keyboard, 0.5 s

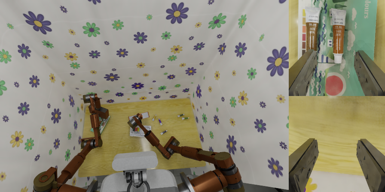R -61 1163 381, -8 95 29, -97 0 -26, 31. L -393 1193 377, -12 94 -31, -93 0 36, 31. Camera 1255, -1 89 45, 100 1 0

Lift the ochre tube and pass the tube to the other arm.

R> d85 f31 w6 k1 e32 x1
